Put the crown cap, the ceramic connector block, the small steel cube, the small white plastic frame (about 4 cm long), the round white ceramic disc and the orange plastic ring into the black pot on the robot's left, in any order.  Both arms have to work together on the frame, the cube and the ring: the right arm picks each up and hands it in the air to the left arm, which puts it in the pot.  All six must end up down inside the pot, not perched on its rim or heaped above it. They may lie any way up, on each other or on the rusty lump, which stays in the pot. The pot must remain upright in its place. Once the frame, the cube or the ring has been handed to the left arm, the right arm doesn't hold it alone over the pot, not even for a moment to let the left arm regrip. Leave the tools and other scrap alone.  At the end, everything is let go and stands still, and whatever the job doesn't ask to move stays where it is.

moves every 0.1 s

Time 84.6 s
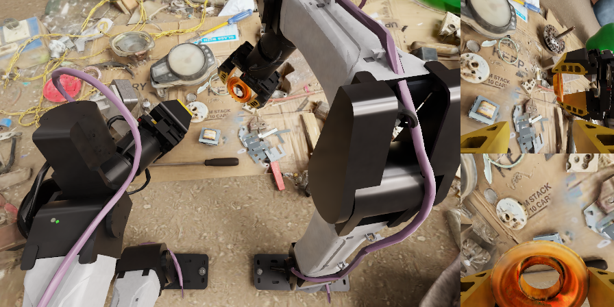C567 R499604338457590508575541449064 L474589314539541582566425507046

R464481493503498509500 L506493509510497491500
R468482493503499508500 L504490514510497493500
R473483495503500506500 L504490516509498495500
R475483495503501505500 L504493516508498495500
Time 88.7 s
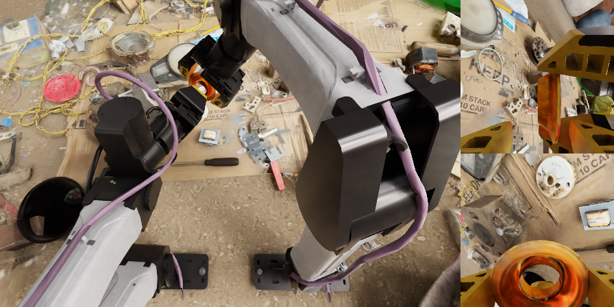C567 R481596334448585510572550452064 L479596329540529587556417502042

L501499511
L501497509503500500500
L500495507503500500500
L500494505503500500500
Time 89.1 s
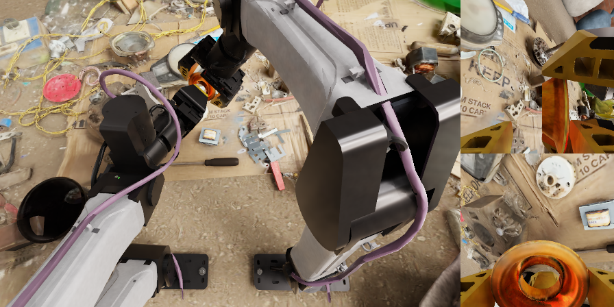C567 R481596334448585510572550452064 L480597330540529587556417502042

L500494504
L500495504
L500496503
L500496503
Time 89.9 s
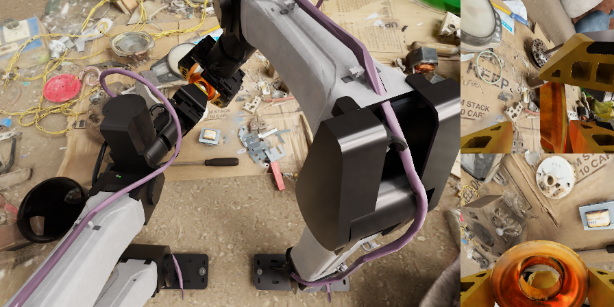C567 R481596334448585510572550452064 L480597331540528587556417501042

L500496501
L500497501
hold
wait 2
L500500500500500500495
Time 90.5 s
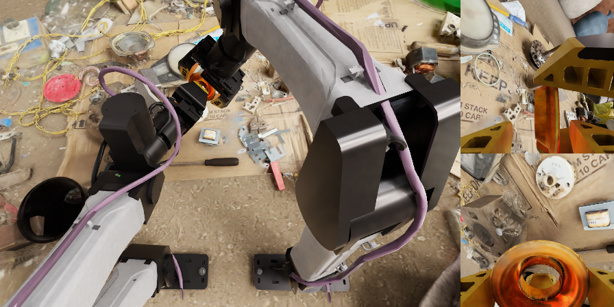C567 R481596334448585510572550452064 L480596331540527587556417500041

L500500500500500500495
L500500500500500500490
L500500500500500500490
L500500500500500500490
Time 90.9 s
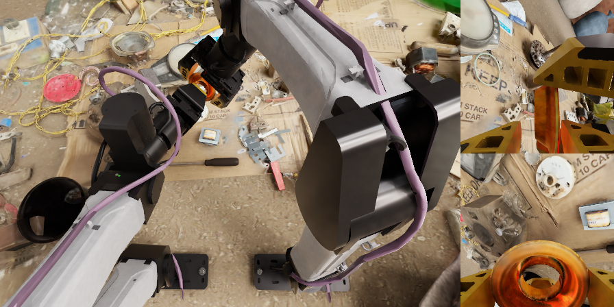C567 R481596334448585510572550452064 L480596331540527587556417500029

L500500500500500500490
L500500500500500500490
L500500500500500500490
L499501500500499500491
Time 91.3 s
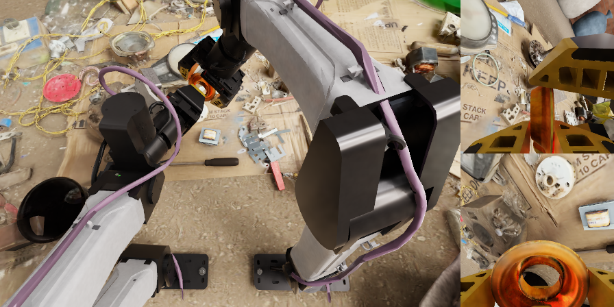C567 R481596334448585510572550452064 L480595331541527587556417499015

L499501500500499500493
L499502500500499500493
L499502500499499500495
L499502500499499500505
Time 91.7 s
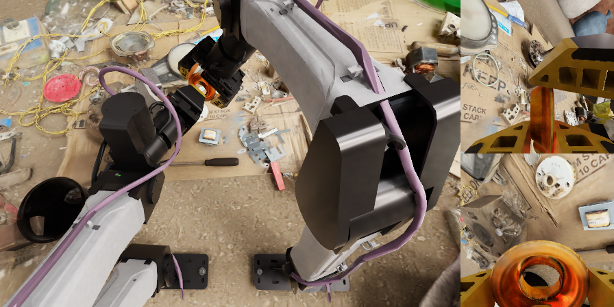C567 R481596334448585510572550452064 L480595331541527587556417499014

hold
L499501500
L499501500
hold
L499501500
L499501500
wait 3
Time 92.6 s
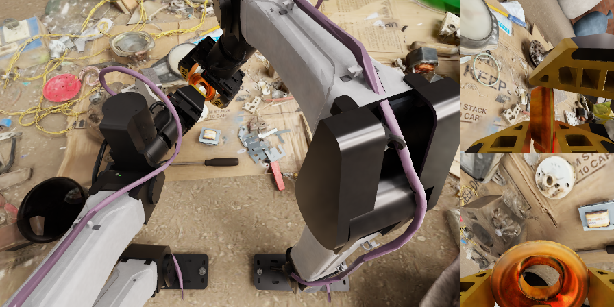C567 R481597334448585510573550452064 L480595331540527587556417500014

R500499499500500500515 L499501499
R500499499500500500515
R503493501500500500510 L494497488
R505486502 L491492477
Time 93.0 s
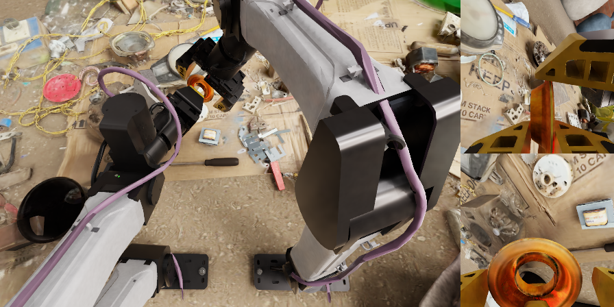C567 R481597333448585508573549452078 L479595330538528588556417502014

R511480502 L482491467497499500500
R518477504 L476497463491496500500
R522482503 L477507468487496501500
R532487503501500496500 L477512470481494500500
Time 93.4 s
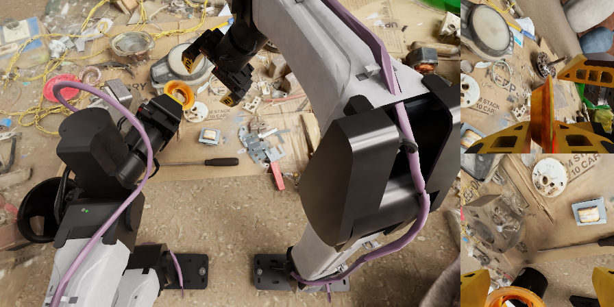C567 R486592333448585508572548451078 L469589321530530591555417509014

R537490503501498495500 L478513470478494500500
R529491503502498496500 L486512476482497499500
R532498505502498494500 L485512475481496499500
R535504506501497493500 L482513473479495498500
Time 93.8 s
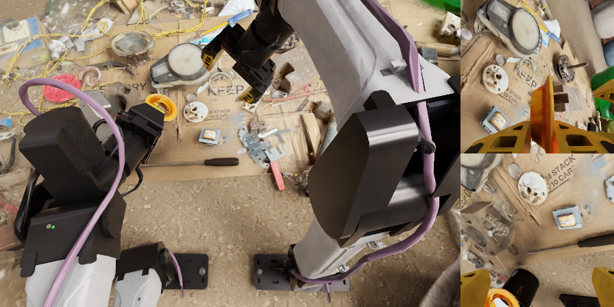C567 R495591334451587508574546450078 L462590315522543588553419526014

R541508509501496491500 L474508470478492498500
R546512512501497490500 L471508469477492498500
R545514512501496490500 L474512468476493497500
R543515511501495490500 L475514468475493496500
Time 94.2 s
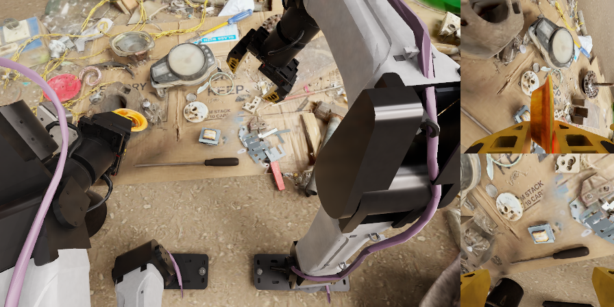C567 R509596336459591506578539451078 L448589306505562579544428554014

R543514513501495490500 L477513467475493495500
R544514513501496489500 L477510468476493495500
R545514513501496489500 L476509468476492496500
R545514512501496489500 L475509467477492496500
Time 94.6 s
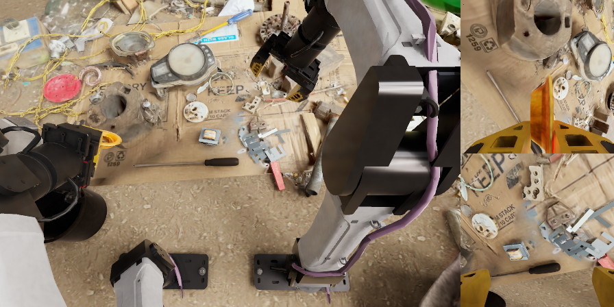C567 R522601340467594504582531452078 L436590298497578562532442574014

R545514513501496489500 L474508467477491497500
R545514513501496489500 L473508467477491496500
R546515513500496489500 L474506468477490496500
R546515513500496489500 L473505468477490496500
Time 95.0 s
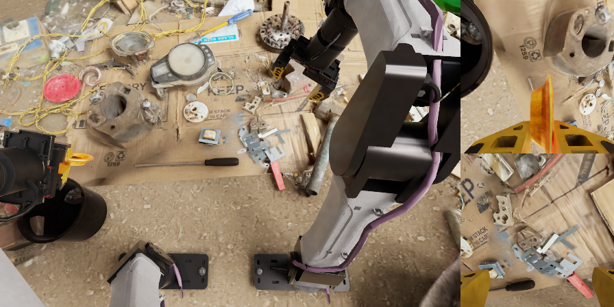C567 R535607343475597503586523454078 L424590290491590543519459589014

R546515513500496489500 L473507467476489496500
R546515512500496489500 L472507467476489496500
R546515513500496489500 L473511466476488496500
R547515514500496489500 L473515466476487496500
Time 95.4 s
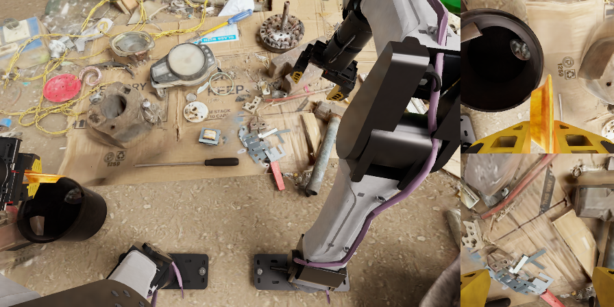C567 R548612346484599501588515455078 L413591282488597521505480598014

R544515514500497489500 L479525469479489496500
R541514513500497490500 L483534472482490496500
R534512511501497491500 L488534477486491496500
R531511512502497492500 L495542484490494496500
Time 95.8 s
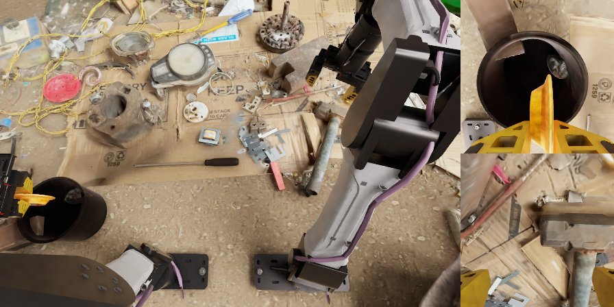C567 R558617348490600499590509457078 L407597275488599504496496600014

R530512512502498493500 L499547491495496497500
R530513514501498493500 L502549495497498497500
R525511512501499494500 L501537497
R520512512501499495500 L498530500
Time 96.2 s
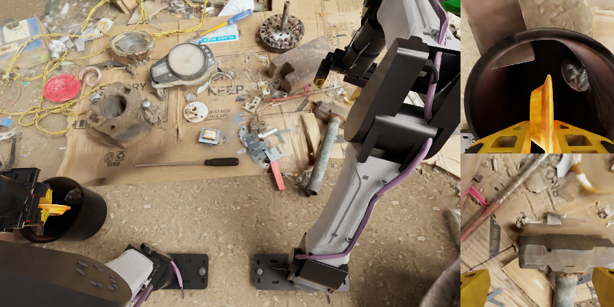C567 R565621350495600499591504458078 L407610273489599499494501600014

R515511511502499496500 L498528501
R513510512502499497500 L501530499
R513509512502499497500 L503528498499499497500
R512508511502500497500 L504524498500499497500
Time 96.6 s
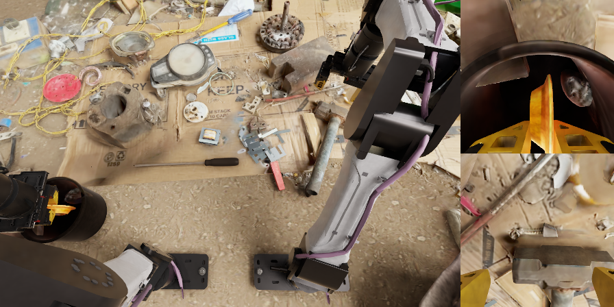C567 R567624351496600499591503459078 L405617274487599499494500600014

R511507509502500497500 L504521498500499497500
R511505509502500497500 L505520497499499496500
R511506508 L506519497499499495500
R511507508 L507520496499499495500
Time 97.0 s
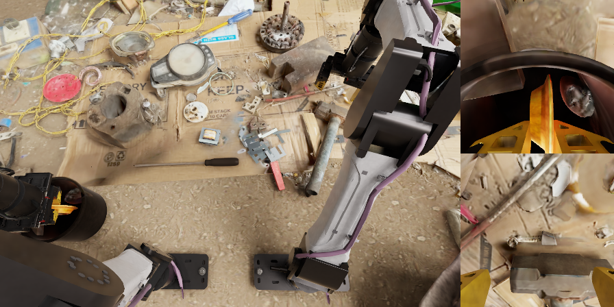C567 R568626353497600499591503460078 L404620274486599500494499600014

R511507508 L507519496499499495500
R510504507 L508517495499499495500
R509502507 L508514496499499495500
R508501506 L509512495499499495500
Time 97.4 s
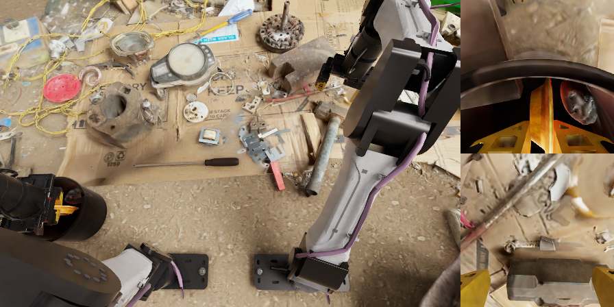C567 R568627353497600499591503460078 L404622274486599500493499600014

R508501506 L510511495498499495500
R508501506 L510511495498499494500
R508501505 L511511494498500494500
R507501504 L510509495498500495500
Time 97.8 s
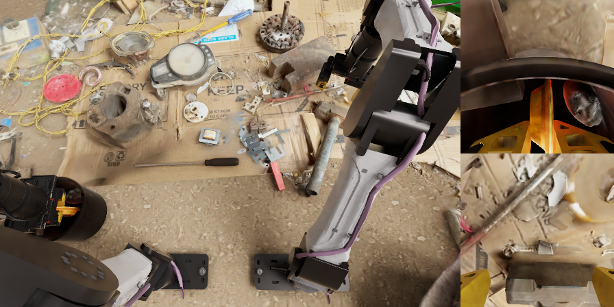C567 R569627354498600500591502459078 L404623274487599499493500600014

R504501503 L508505497499500496500
R502500502 L504502499
L503501500
L502500500
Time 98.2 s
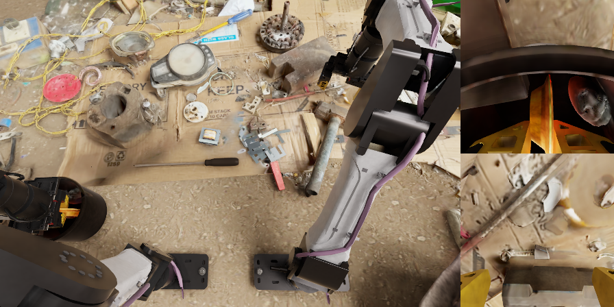C567 R571627354499600500591501459078 L405624273489599499493501600014

hold
hold
hold
hold
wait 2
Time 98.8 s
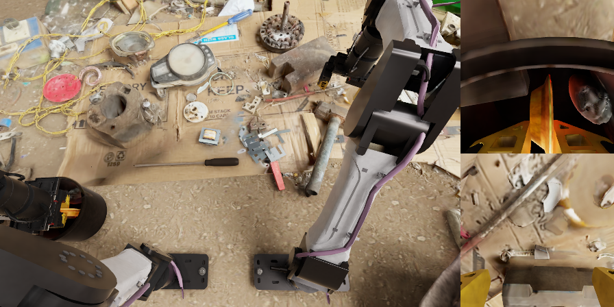C567 R571627354499600500591501459078 L406624273490600499493501600014

R499500499500500500460 L499499501500500501514
R499500499500500500460 L499499501500500501512
R499500499500500500470 L497486502500500501507
R499500500500500500490 L495473503
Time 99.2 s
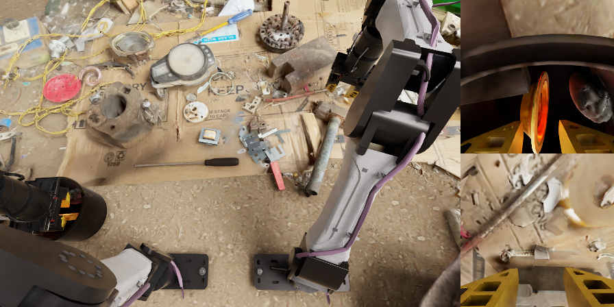C567 R571627355499600500591501459032 L406623273491600498493501600026

R499500499500500500495 L497460506501501501500
L502454507
L509456506500502500500
L522466513499504499500
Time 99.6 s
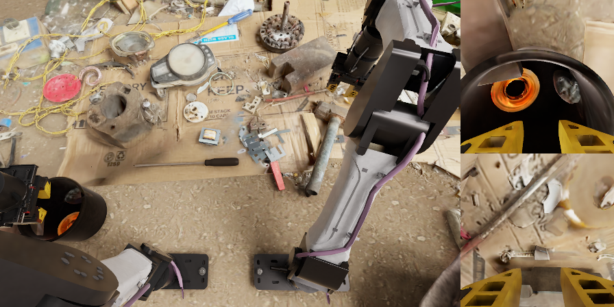C567 R571628355499600501591501459029 L404611276489599500494499600026

L531475521499506499500
L537482526499507499500
L525487516
R500498500 L522491517500502501500
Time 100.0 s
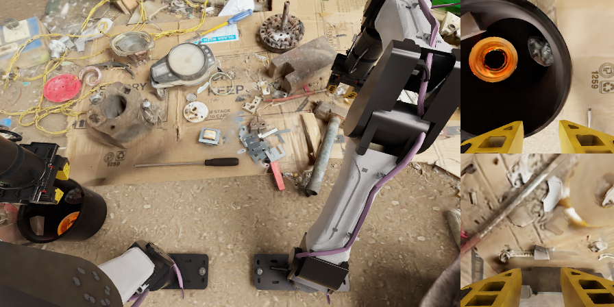C567 R571628354499600500591501459029 L414607284492600500504500600026

R500498500 L523495521500502502500
R500498500 L529498529501505503500
R500498500 L520498521501503503500
R500498501 L517500520501501503500
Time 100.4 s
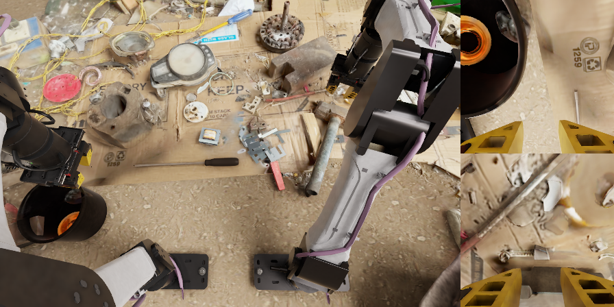C567 R570628354499600500591501459029 L423607291492600501512500599026

R500497501 L518502523501502503500
R501497501 L525505531501505503500
R501497501 L517504524500503503500
R501497501 L515504525501502503500
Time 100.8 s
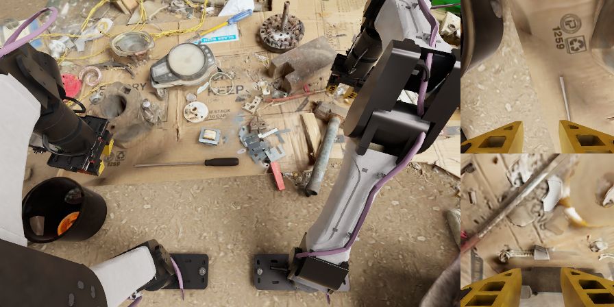C567 R570628354499600500591501459029 L431608298492600500518501598026

R500497501 L516503529502502504500
R500497501 L522503536502505504500
R500498501 L516501529502503503500
R500498501 L515501529503502503500
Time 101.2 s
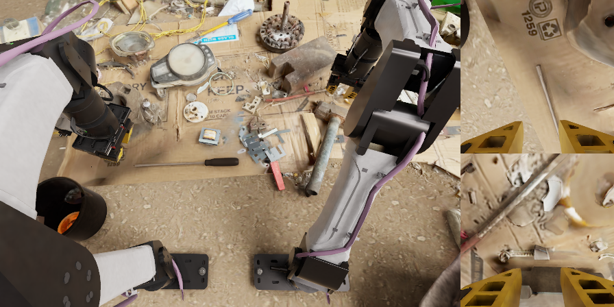C567 R570628354499600500591501459029 L438610306492600500525502597026

R500498501 L517501530503503504500
R500498501 L524503536503506504500
R501498501 L518502528502504503500
R501498501 L516502528503503503500
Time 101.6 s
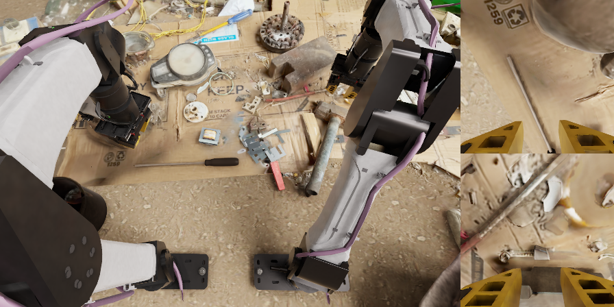C567 R571628354499600500591501459029 L445612315491600502531501595026

L518502530503504503500
L524504537503506503500
L520503529502505503500
L519503529502504503500
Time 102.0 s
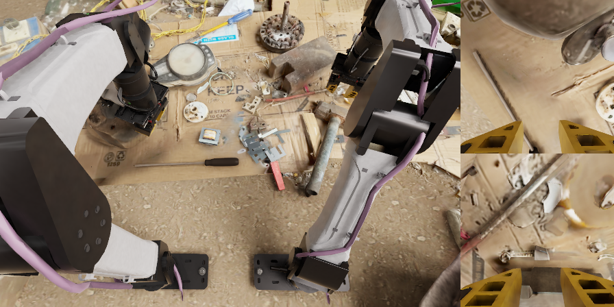C567 R571628355499600500591501459029 L452614323491600503538501593026

L520503529502504503500
L525504535502506503500
L520504525501505502500
L519505526502505502500
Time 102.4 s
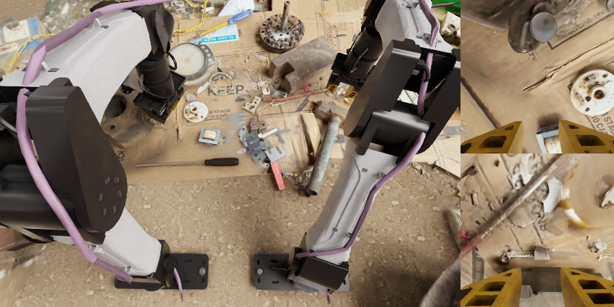C567 R571628354499600500591501459029 L460616332490599504544501590026

L520506528502505502500
L524508533502506502500
L521508526501505502500
L515510520501503502500
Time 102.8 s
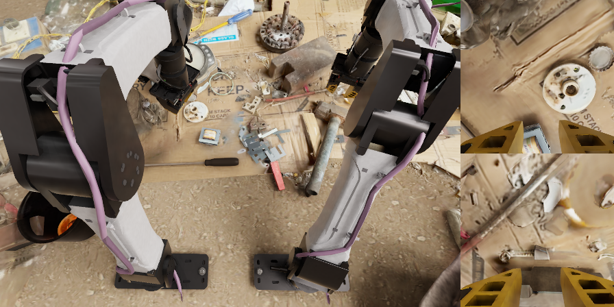C567 R571628354499600500591501459029 L465618339491599505549500587026

L509510517502501502500
L508511517502500502500
L509512517502501502500
L508510516502501502500
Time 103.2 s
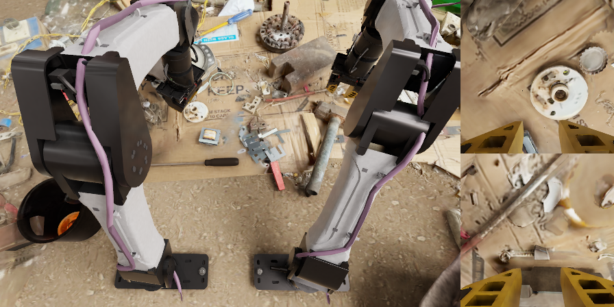C567 R571628354499600500591501459029 L467622342491599504550501587026

L507508514502501502500
L506506513502500502500
L506506512502500502500
L506507512502500502500
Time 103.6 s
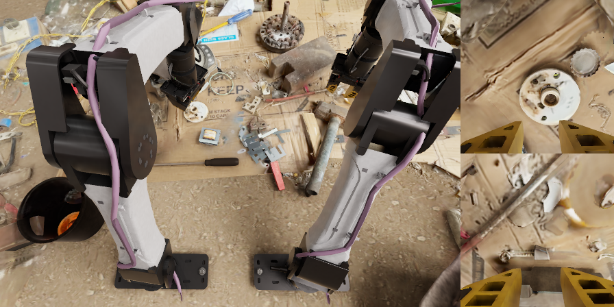C567 R571628354499600500591501459029 L469624345491599505550501586026

L506507511502501502500
L505505509502501502500
L504502507502500502500
L503501506502500502500
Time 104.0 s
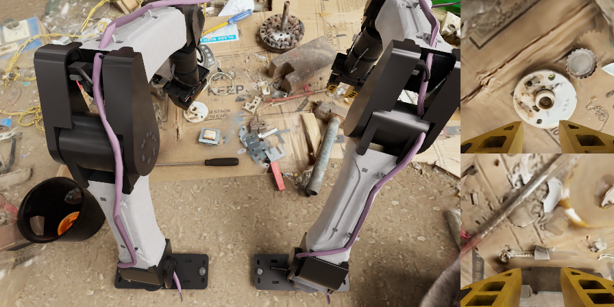C567 R571628354499600500591501459029 L470625346491599505551500586026

L503501506502500503500
L503501506502500503500
L503501506
L502501505
L500501503
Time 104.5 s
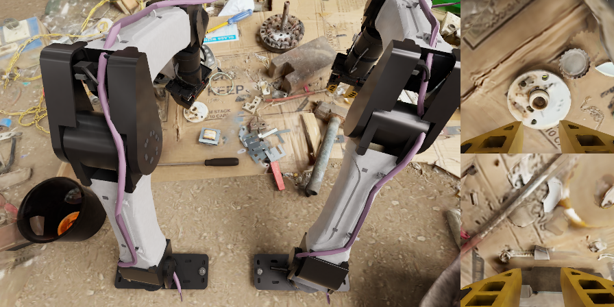C567 R571628354499600500591501459029 L471626348489599506551500586026

hold
hold
hold
hold
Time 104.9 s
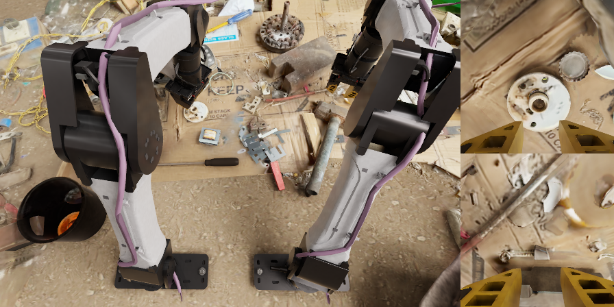C567 R571628354499600500591501459029 L470626348488599507551500586026

hold
R499508497500499500500 L500509497499501499511
R498515495499498500500 L500515495499501499511
R497519494 L500520493499501499507
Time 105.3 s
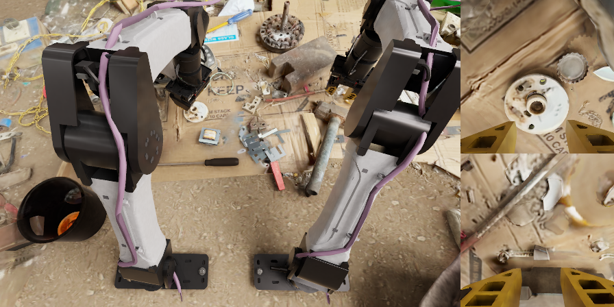C567 R570630353499600499591501459029 L470627348488599507551500586036

R498520497500497500500 L500522492
R500517501501497500500 L500519495
R501514503502497500500 L501516498
R501513504502497500500 L501515498
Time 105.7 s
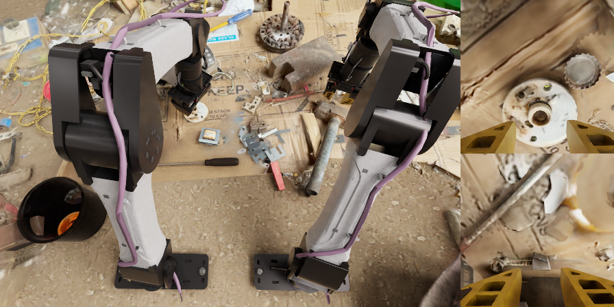C567 R570633353499600500592501460029 L470631348488599508551499586037

R500514501501497500500 L500514497
R499515501 L500514496
R499517500 L500515495497501500500
R500516501 L500515494497501500500
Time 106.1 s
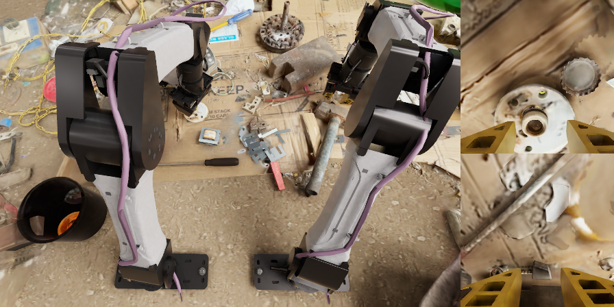C567 R571635354499600501592501461029 L470634349488599508551499586037

R499516499 L499512493497501500500
R499515498 L499509493497501500500
R498515497497498501500 L499506493
R498515496497498501500 L499506493
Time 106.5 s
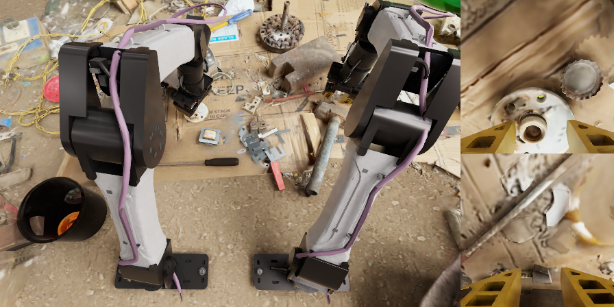C567 R571635355500600502592501461029 L470635349488599508551499586037

R498515496497498501500 L499506493
R499515496497499501500 L499506493
R499514496497499501500 L499506493
R499513496 L500504495
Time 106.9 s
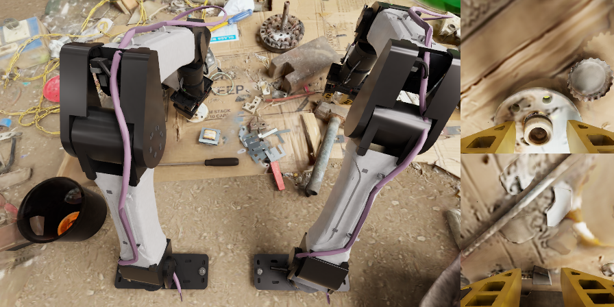C567 R571636354499600502593501462029 L470636348488599506551500586037

R499511497 L500502498
R499508498
R500503500
hold
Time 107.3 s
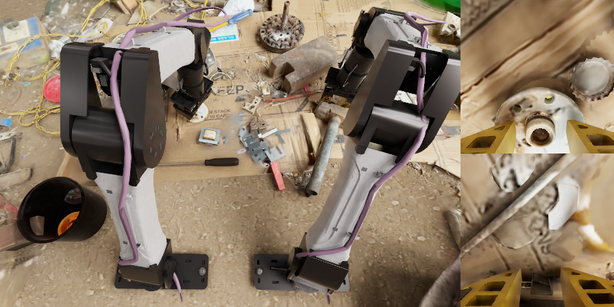C567 R570639354499600500593501463029 L470636348488599506551501586037

hold
hold
R500499500500500500495 L500500499500500499495
R500499501500500500495 L501500499500500499495
R500499501500500500490 L501500500500500499490
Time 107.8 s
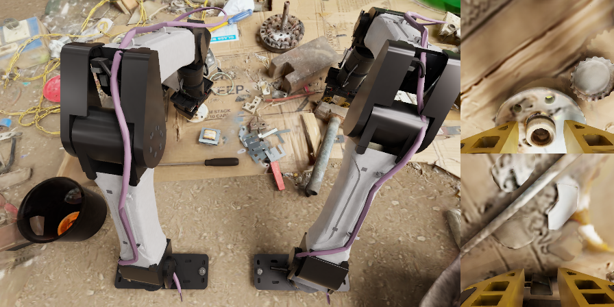C567 R570639354499600500593501463023 L470637347488599506551501586031

R500499501500500500490 L501500500500500499490
R500499500500500500490 L501500500500500499490
R500499500500500500492 L501500500500500500490
R500499500500500500493 L501500500500500500490
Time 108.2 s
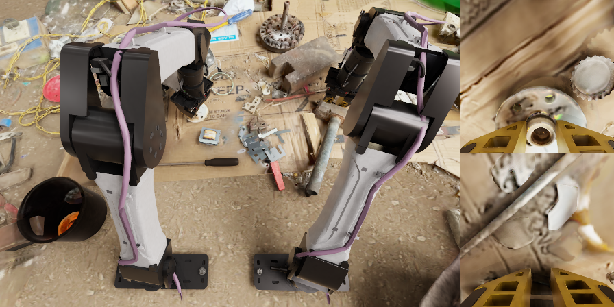C567 R570639354499600500593501463014 L470637347488599506551501586021

R500499500500500500495 L500500500500500500490
R500499500500500500495 L500500500500499500495
R500499500500500500505 L500500500500500500495
R500489503 L501486502500500500495
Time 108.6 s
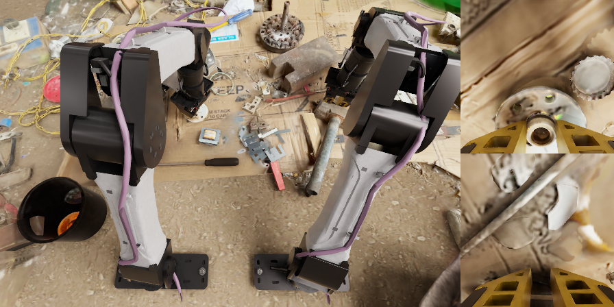C567 R570638354499600499593501463014 L470637347488599506551501586021

R501480505 L501472504500500500505
R496467503501501501500 L502449504
R489459497 L501431504
R478464490498502505500 L498430498501499501500
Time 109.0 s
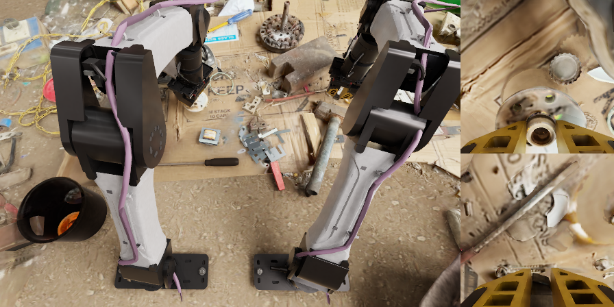C567 R571632356499600501593501463014 L471627350489599507551500586021

R469465489498504508500 L496434489
R465464490499505509500 L494438484499498502500
R473466493501505507500 L494450485
R472465494503506508500 L486454479501498502500
